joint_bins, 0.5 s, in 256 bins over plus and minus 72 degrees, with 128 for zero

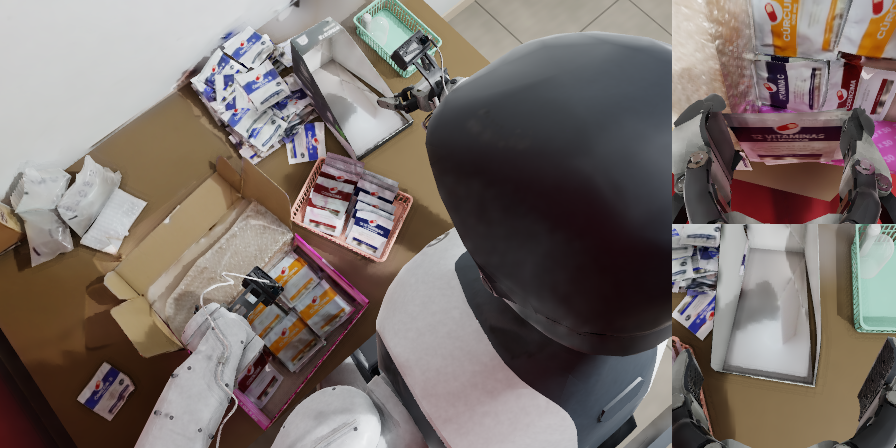R joints -89 -75 90 -126 -73 2 63, 456 -234 193, 80 14 -58, 15 -99 -3, 120. L joints 42 -5 -15 -135 45 -16 -62, 245 314 117, 15 2 -99, -95 -27 -15, 79. Camera 86 194 1125, 21 -16 -96, -59 -81 0

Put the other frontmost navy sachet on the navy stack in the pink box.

128 128 128 128 128 128 128 255 133 119 133 140 140 128 134 146
